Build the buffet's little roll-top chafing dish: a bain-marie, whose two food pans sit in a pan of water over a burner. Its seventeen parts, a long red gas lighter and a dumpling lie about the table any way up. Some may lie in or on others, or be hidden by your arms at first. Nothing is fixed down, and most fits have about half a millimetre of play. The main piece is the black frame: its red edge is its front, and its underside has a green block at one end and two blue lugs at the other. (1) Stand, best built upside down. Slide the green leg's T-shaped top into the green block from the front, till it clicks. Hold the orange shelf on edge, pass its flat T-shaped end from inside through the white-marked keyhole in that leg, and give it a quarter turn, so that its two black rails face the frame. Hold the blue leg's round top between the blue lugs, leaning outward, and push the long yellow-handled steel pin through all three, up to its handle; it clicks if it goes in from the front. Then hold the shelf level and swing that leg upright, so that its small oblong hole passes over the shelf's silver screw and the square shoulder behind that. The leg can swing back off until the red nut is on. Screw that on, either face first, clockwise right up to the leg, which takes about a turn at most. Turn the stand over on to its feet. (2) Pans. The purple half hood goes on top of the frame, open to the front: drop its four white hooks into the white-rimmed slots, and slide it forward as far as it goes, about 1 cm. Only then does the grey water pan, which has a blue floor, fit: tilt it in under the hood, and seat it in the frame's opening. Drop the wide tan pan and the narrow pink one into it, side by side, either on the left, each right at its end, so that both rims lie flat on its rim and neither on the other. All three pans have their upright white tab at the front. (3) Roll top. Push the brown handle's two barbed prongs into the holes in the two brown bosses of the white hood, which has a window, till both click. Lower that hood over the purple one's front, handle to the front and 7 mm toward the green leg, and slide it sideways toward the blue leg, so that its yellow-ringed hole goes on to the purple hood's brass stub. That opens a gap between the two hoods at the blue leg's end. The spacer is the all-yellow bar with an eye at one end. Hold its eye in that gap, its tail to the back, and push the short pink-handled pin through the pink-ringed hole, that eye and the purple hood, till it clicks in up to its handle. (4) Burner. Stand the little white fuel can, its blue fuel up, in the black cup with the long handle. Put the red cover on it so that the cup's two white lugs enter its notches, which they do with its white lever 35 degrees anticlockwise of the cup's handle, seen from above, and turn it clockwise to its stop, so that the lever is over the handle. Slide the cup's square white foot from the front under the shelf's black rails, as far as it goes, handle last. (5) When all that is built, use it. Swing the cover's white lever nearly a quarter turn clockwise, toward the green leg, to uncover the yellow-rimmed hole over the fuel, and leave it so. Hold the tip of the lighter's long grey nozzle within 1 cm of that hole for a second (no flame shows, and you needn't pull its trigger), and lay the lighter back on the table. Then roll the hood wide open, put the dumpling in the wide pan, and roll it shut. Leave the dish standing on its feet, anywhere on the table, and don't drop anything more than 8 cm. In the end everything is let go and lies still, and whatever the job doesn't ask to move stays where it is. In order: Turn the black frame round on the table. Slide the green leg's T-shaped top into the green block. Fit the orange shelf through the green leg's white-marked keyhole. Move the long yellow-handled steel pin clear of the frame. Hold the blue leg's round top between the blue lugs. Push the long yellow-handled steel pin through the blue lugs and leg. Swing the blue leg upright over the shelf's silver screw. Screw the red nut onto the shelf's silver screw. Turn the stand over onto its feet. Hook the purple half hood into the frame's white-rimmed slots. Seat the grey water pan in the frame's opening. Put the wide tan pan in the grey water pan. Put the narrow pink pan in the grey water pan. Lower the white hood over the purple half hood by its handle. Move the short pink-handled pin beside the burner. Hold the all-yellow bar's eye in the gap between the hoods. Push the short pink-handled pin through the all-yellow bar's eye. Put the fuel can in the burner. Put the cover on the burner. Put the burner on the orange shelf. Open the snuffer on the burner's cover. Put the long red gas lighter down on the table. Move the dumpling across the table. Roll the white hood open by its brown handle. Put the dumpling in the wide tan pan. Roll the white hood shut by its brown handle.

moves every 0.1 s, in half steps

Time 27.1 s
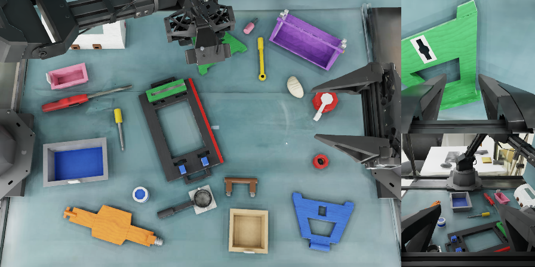C576 R538622287400498503503497600065 L499692355501600506401502484036

L490526498
L491520496
L491514496
L491510496
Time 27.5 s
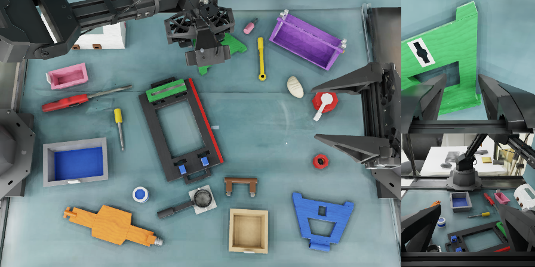C576 R538622287400498503503497600065 L499694355501600506401502484036

L491510496
L492508497
L496506499
hold
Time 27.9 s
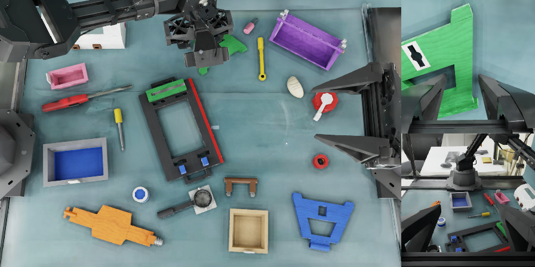C576 R538622287400498503503497600065 L498695354500600505401501484036

hold
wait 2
L499500502499500502464
L499500502499500502464
L500498500500500500478
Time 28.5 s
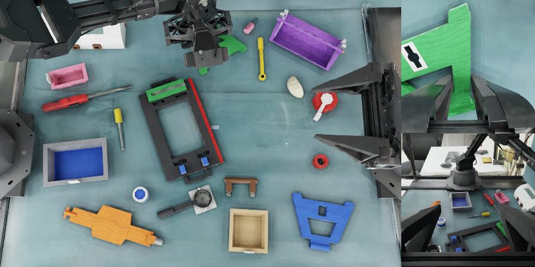C576 R538622287400498503503497600065 L497696354499600505401500484017

L502496501500500500483
L502496501500500500483
L502496501500500500483
L502496501
L502496501
L502496501
L502496501
L502496501
L502496501
L503496502
L504498501
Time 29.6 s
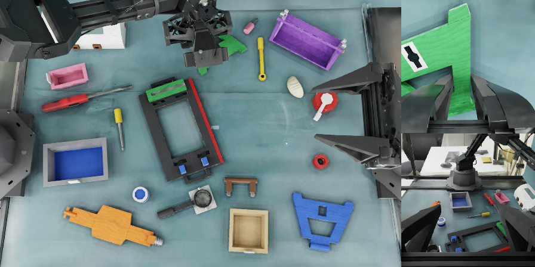C576 R538622287400498503503497600065 L497695354499600505401499484017

L503498502
L503498502
L503498502
L504498501
L504498501
L503498502
R500500500500500500461 L503476502
R500500500500500500461 L503456500
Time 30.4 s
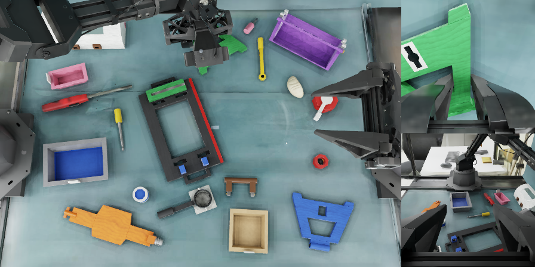C576 R538622287400498503503497600043 L497695354498600504401499484017

R494504505513500502474 L503432485495496497490
R489508512527502504493 L508412471490494490490
R488510514528502505500 L512412472491492489490
R489512512528500505500 L515414461489490488490
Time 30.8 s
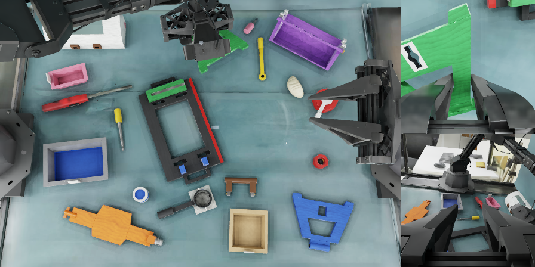C576 R537623289400495503504484599027 L497686350499600498402499481017

R489514512529498503500 L514416449485486487490
R488512514529500503500 L515416440483486486490
R488514514530498502500 L514420432482488487490
R486514512530494502500 L511426422481488489490
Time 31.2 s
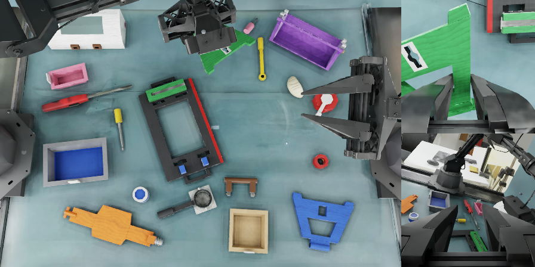C576 R534624291400492501503466594027 L499674342506599488404503472017

R486516517529494501500 L509432421481488489490
R486516517529492501500 L507434420481488489490
R484516513527488500500 L508434418479488488490
R482512515524486500500 L507436420479488488490
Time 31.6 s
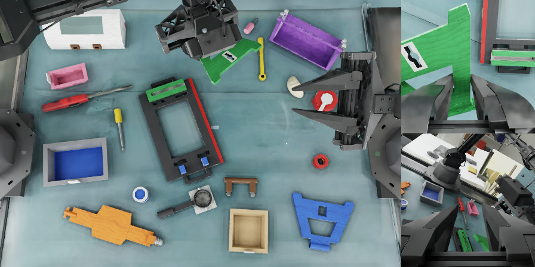C576 R532629295400494494498450586027 L501665331514597478407505464017

R478506514523482499500 L507438417481488489490
R478502511521478498500 L508440415481488489490
R478502511520476499500 L507442417480490491490
R479500510516474499500 L508444415478490490490
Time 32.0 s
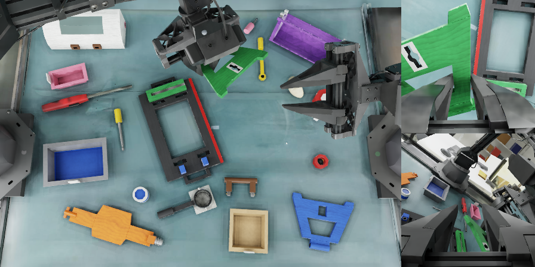C576 R529632297402499481485440578027 L502656318520593468410505457017

R480500508514472498500 L508444415478488490490
R481500503513472499500 L507444417479488488490
R482498502511472498500 L506444414479488488490
R481496499510470500500 L506444414479488488490
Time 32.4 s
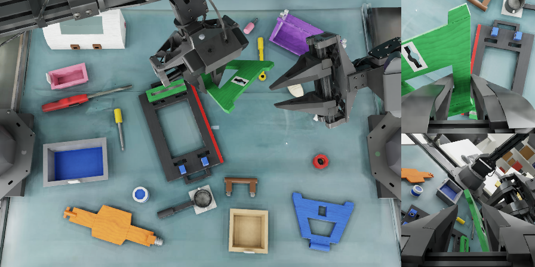C576 R526634297406503466472436571027 L504649308528588461413505450017

R483494500508470499500 L505446416478488490490
R483492500508470499500 L505448416478488490490
R484492499509472501500 L507450417478488490490
R485492497509474501500 L505452420480488491490
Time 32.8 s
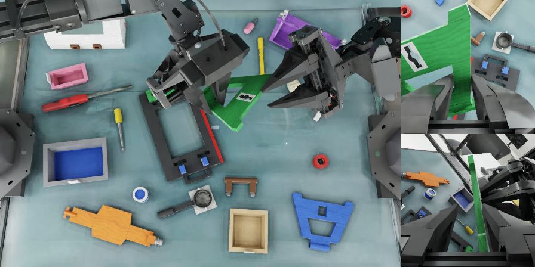C576 R524635296415507447457433560027 L505641294536580453419503442017

R490492498506482502500 L502464441486492492490
R493490503503492502500 L503464443487494491490
R497492505 L506458439485496490490
R497490505 L507454434486498488490
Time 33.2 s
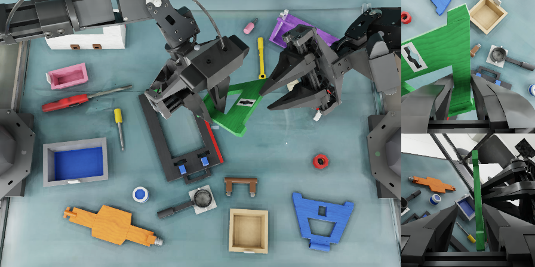C576 R523635295419508441453432556026 L506639291540577451423499436017

R495492507 L507452434489502488490
R494494508 L504452435489504488490
R494496508 L504452435490504486490
R494496508 L504452435490504486490
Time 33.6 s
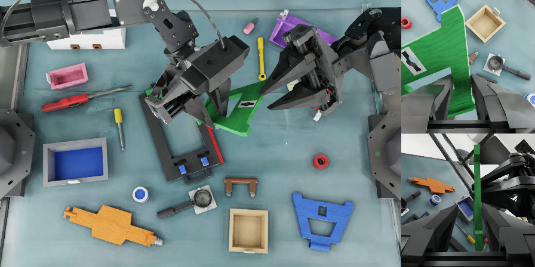C576 R523634294420507441453432556026 L506638288543575450426497433018

R494496508 L503452436492506487490
R496496509 L503452433492506487490
R496496509 L504450432493508485490
R496498509 L501454435493508485490
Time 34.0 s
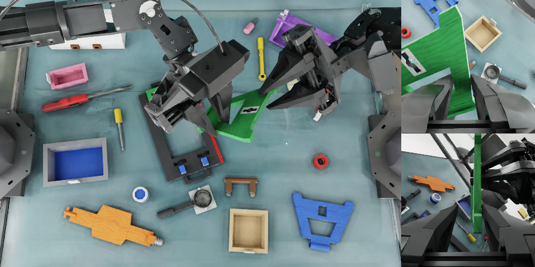C576 R523635295419508442453432556026 L507634282545572447425498434018

R497494505 L498468454496506492490
R498490503 L498486486
R499490502 L497490493
R499490502 L499490494
R499490502 L499490494
R499490502 L500490493
R496488502 L499490494
R499490502 L499488494
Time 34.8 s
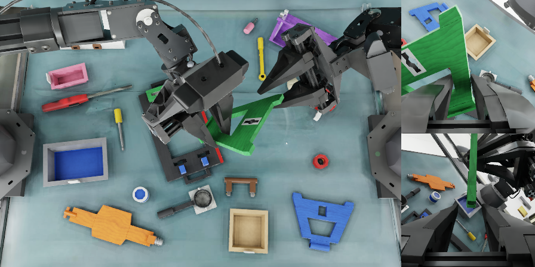C576 R523635296419508442453432556026 L507632279545571446424499436018

R499490502 L500488493
R499490502 L499490494
R499490502 L499488494
R499490502 L499488494
R493494500497500505500 L499488494
R488500499495496507500 L499490494
R485506497493494507500 L499490494
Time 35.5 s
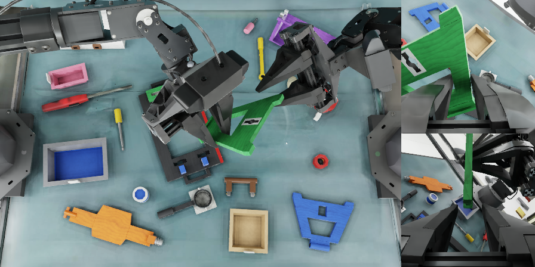C576 R522635296419505442454433558026 L507632279545571446424499436018

R485510494491492506500 L499490494
R486510492493492507500 L499490494
R486508488493492507500 L499488494
R489506488494492505500 L500490493
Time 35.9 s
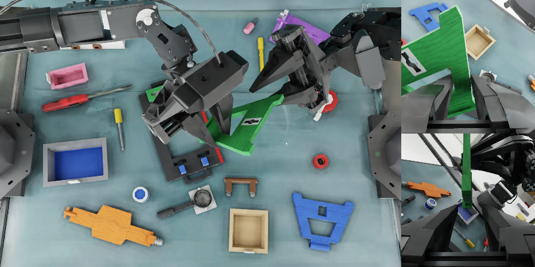C576 R520637297420500440455434560026 L507632279545571446424499436018

R492502490498494503500 L499490494
R495502489 L499488494
R497500490 L499490494
R500500490 L499488494
R500500490 L500490493
R500500490 L499490494
R500500490 L499488494
R500500490 L499490494
R500500490 L499488494
R500500490 L499490494
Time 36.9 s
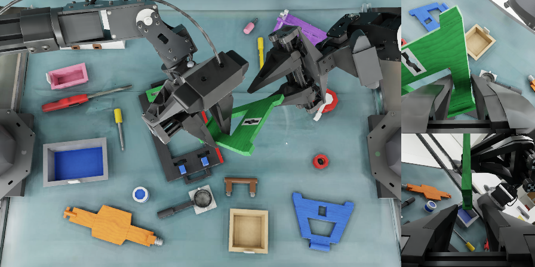C576 R519637296421499439455434560026 L507632279545571446424499436018

R499500492 L500488493
R499500494 L499490494
L499488494
L499490494
L499490494
L500490493
R491500491 L499488494
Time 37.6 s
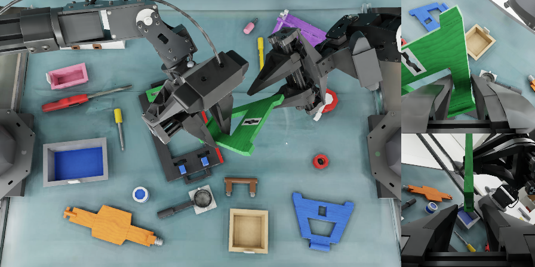C576 R519637296421499438455434560026 L507632279545571446424499436018

R485500487 L499490494
R481500485 L499490494
R485500490 L499490494
R486500492 L499488494
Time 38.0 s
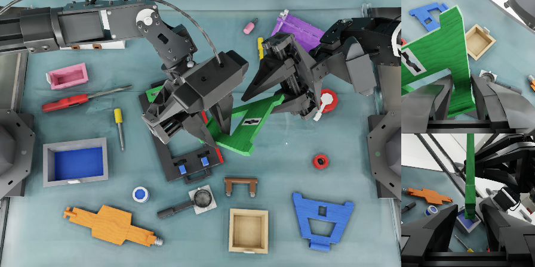C576 R516637293422498438454434559026 L507632279545571446424499436018

R486500492 L499488494
R484500491 L499490494
R486500492 L500490493
R492500497 L499488494
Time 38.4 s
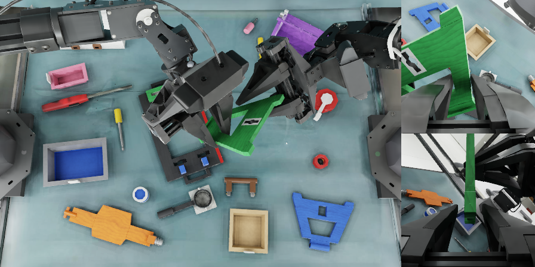C576 R514637291422498438454434559026 L507632279545571446424499436018

R496500499 L499490494
L499490494
L499490494
L499488494
L499490494
L499490494
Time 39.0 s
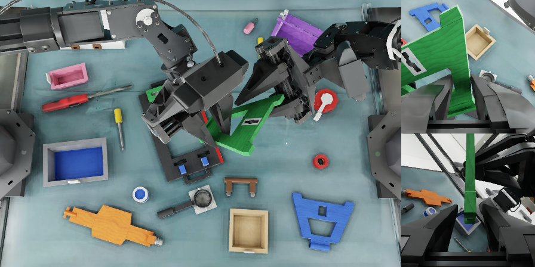C576 R514637291422499438454434559026 L507632279545571446424499435018

L499490494
L499490494
L499490494
L499490494
L501492496
L501492496
L499490494
L499490494
R500500500500500500474 L499490494
R500498500500500500474 L501492496
R500500500500500500487 L501492496
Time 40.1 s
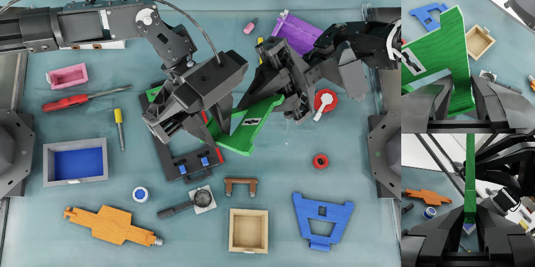C576 R514637291421499438454434559007 L507632279545571446424499435018

R502500501500500500493 L501492496
R502500501500500500493 L499490494
R502500501500500500493 L499490494
L501492496
L501492496
L501492496
L501492496
L501492496
L501492496
L498492496
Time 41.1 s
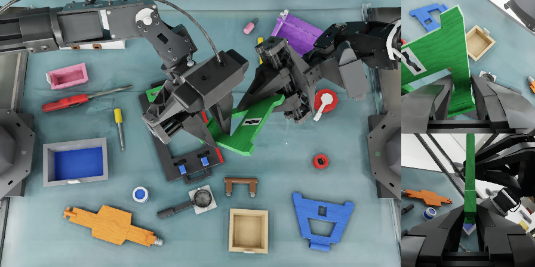C576 R514637291422498438454434559007 L507632279545571446424499435018

L498494496
L498494496
L498494496
L498494496
L498494496
L500494497
L500494497
L498496499
L500494497
L500494497
L500494497500502497518
L500496497500502497518
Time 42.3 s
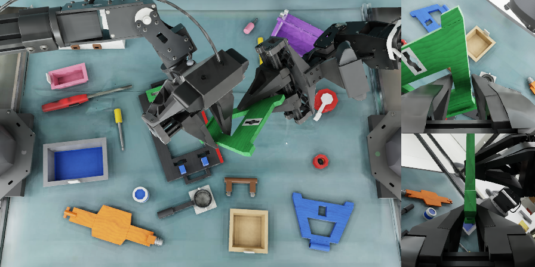C576 R514637291422499438454434559007 L507631279546570445424499435027

L498496499500502497515
L499508502
R499496502 L500516500
R499496502 L500518500
L499518502
R499496502 L499518502
L499518502
L499518502
L499518502
L499518502
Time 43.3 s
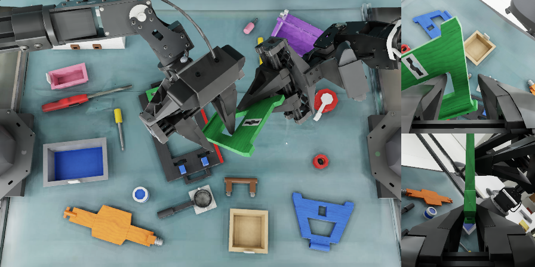C576 R514637291422499438454434559007 L507629279548569445424501435035

L499516502
L499516502
L500516500
L500514500
L500514500
L500514500
L500514500
L500514500
L500514500
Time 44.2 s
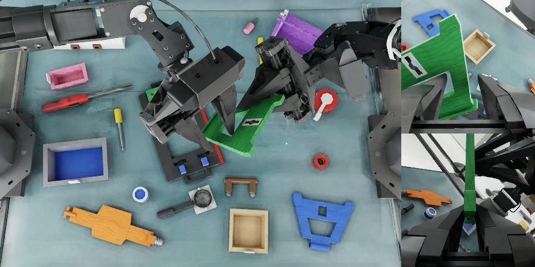C576 R514637291422499438454434559008 L507629279547569445424501435035

L500512500
L500506500
L500504500
hold
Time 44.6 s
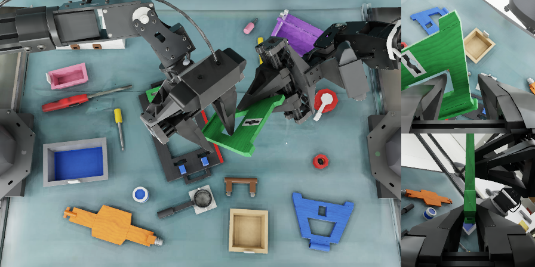C576 R514637291422499438454434559008 L507630279546570445424500436035

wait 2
L487482515
L477464530
L460460550506500502500
L448454564512502501500
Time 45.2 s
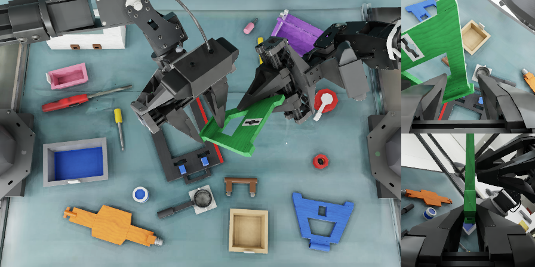C576 R514637291422499438454434559008 L502629283542572445422497437035

L445482557519506504500
L448516547525510506500
L451534532524512507500
R494516525494508488493 L469522520515506506500
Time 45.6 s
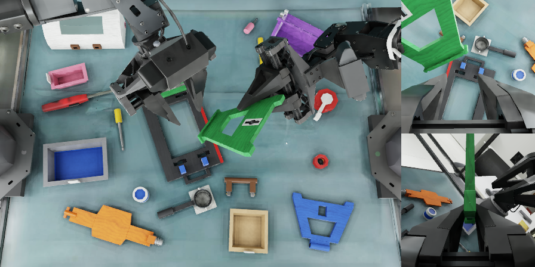C576 R514637291421499438454434560008 L494633290535580452419501442035

R488532552488516475493 L485502511507502500500
R490530549489514478493 L493490507
R488530555490514476493 L495488507
R485534560488514472493 L498488506
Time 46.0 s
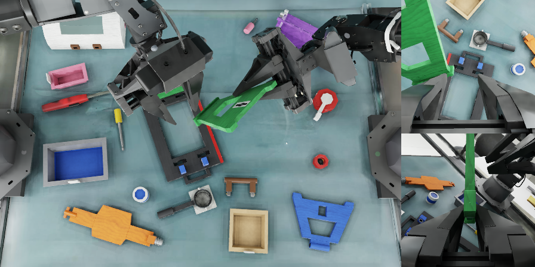C576 R512643301416507446451447569008 L492634290534581453418501442035

R488528548490512479493 L497488508
R488530552492514477493 L497488508
R486536558488516472493 L498488506
R489528551492514477493 L498488506
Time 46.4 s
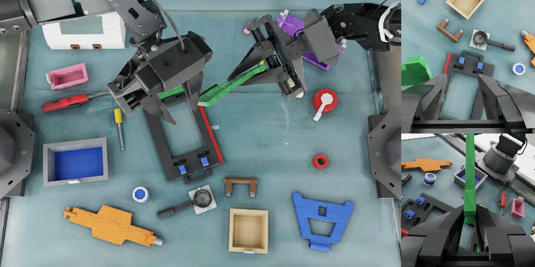C576 R510649310413516453451461578008 L492634290534581453418501442035

R488532555492514477493 L498486506
R486538558490514473493 L498486506
R488530548492512480493 L498488506
R491530545492512480493 L485514511512502501500
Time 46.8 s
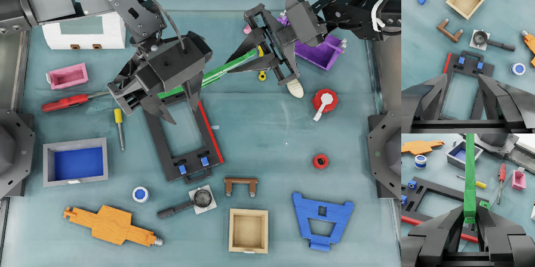C576 R509655319413526459453474584008 L492635291534582454418501443035

R489532544492512477493 L471542517520508507500
R488536545492512477493 L466554518523510509500
R490540546492514477493 L466560513525512510500
R490542546492514477493 L467562509528514509500
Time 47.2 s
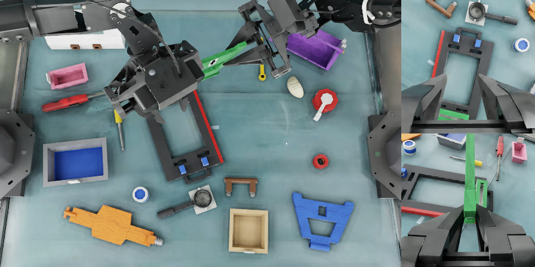C576 R508663327414536464457487590008 L487646294525590463415502448035

R491542545492514477493 L470562508526512508500
R491546538493512478493 L471564509526512508500
R493550531495510479493 L471566509526514511500
R493550527495510482493 L474568509526514511500
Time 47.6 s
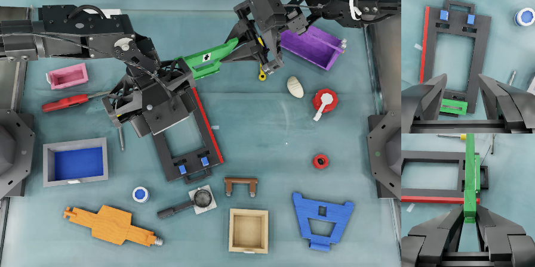C576 R507672333417546468464499593008 L481658295516596476411504455035

R495546518498506489493 L475574507526514511500
R496542509 L477578508525512513500
R495536504 L480574508522512513500
R496520502 L485550507516508509500
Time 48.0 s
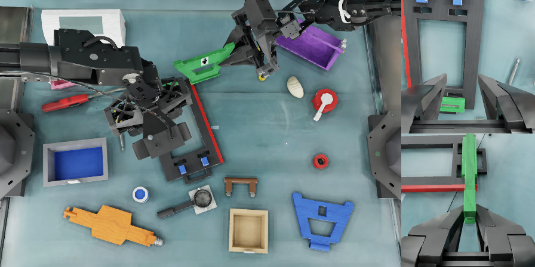C576 R507680334418549469466502594008 L478669296509599488408504462035

R497506500 L488542506514506508500
R497500500 L488540506513504506500
L489540505513504506500
L492532504511504505500
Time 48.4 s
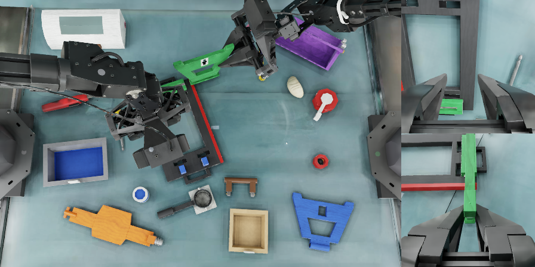C576 R507681335418548470466502594008 L476677296505600495406503466035

L494528505509504504500
R498496499 L494522505508504503500
R498496499 L493522503507504505500
R498496499 L493520503507502505500
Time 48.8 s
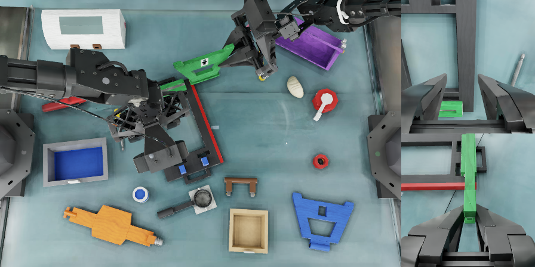C576 R507681335418549470466501594008 L476680297503600499405502468035

R498496499 L495520504507502505500
R498496499 L495518504508502503500
R498496499 L496510502
R497496500 L496506502
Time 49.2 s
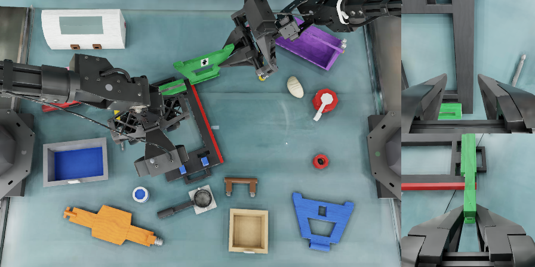C576 R507681335418549470466501594008 L475682297501600502405502469035

R498496499 L498504503
L499504502
R498496499 L499504502
R497496500 L498502503
R497496500
hold
hold
R498496499
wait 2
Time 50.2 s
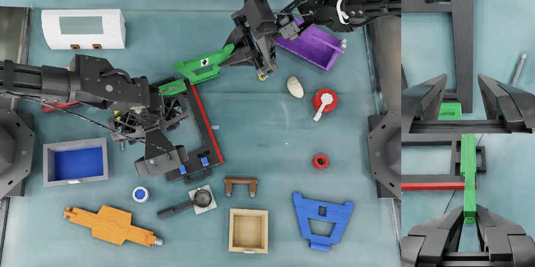C576 R507681335418549470466501594008 L475683297501600502405502469035

R498496499
R498496499
R498496499 L500520497500500500508
R498496499 L502536497498500499508
L501536496
R498496499 L501530498
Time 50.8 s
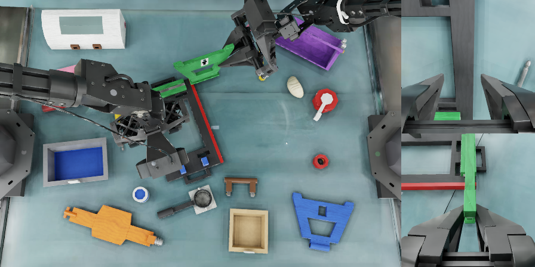C576 R507681335418549470466501594008 L475688297501600502405502469042

L500526500
L500522500
L498518499
L500516497
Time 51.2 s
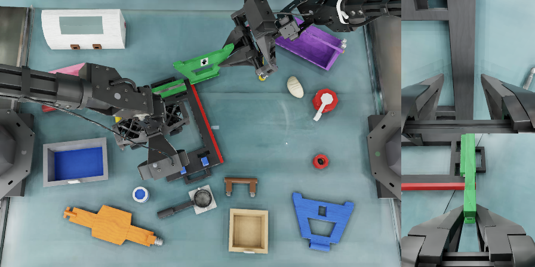C576 R507681335418549470466501594008 L475691297501600502405502469042

L498516499
L501516498
L501514498
L498510499
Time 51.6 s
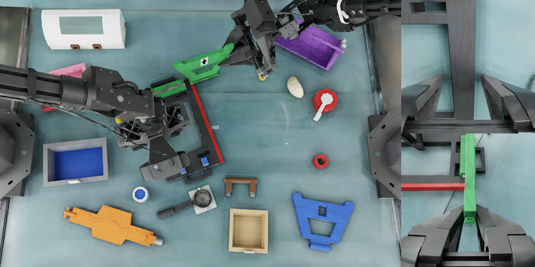C576 R507681335418549470466500594008 L475694297501600502405502469042

L498504499
hold
hold
hold
L500500500500502500460
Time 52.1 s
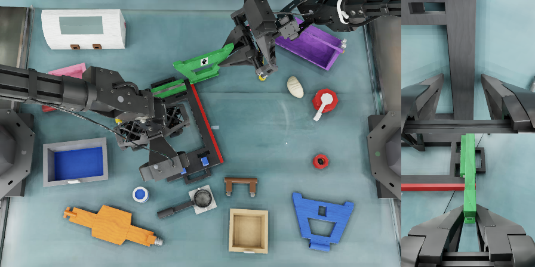C576 R507681335418549470466500594008 L475695297501600502405502469042

L500500500500502500460
L500500500500502500471
L500500500500502500475
L500500500500502500475
L500500500500502500475
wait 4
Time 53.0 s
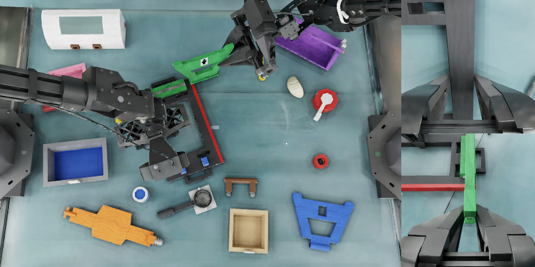C576 R507681335418549470466500594008 L475695297501600502405502469026

R496504495
R493506493500500503493
R491508489
R494510491
